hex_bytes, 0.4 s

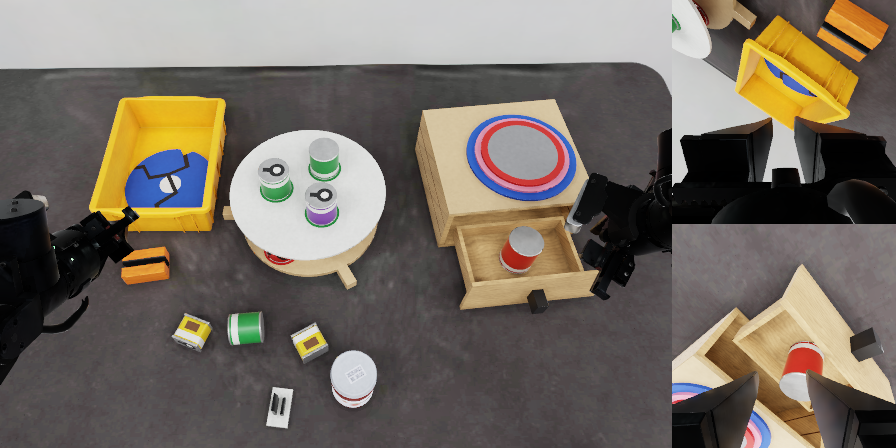R 336 610 331, -10 94 33, -56 22 -80, 36. L -281 572 330, 10 63 77, -81 50 -30, 16. Camera 734, -1 86 51, 100 1 0

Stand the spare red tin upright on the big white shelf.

85D7038A15F38374FC9608607F9672825886B5CD23
